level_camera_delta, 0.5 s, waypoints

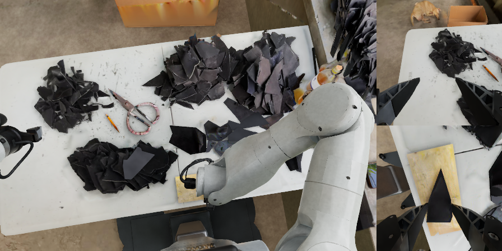R 77 961 33, 0 100 0, 7 0 100, 50. L -500 843 195, -4 87 50, 100 0 7, 78. Camera 987, 0 97 24, 100 0 0

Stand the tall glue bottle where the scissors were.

R499503501501500500518 L500500500500500500501
